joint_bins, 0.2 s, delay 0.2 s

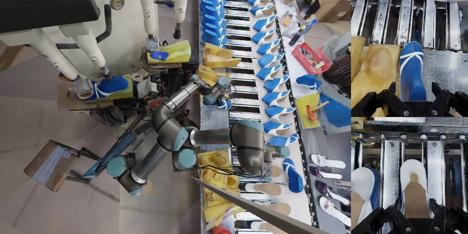R joints -14 -54 104 -136 -88 -7, -7 -813 13, 5 6 -100, 99 -13 4, 73. L joints -139 -146 -52 -66 83 -135, 440 -541 119, -1 -17 -98, -100 7 0, 87. Camera -25 -84 1347, 27 -8 -96, -10 -99 5

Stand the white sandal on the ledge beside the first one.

128 115 122 147 128 128 96 130 135 133 114 125 128 254
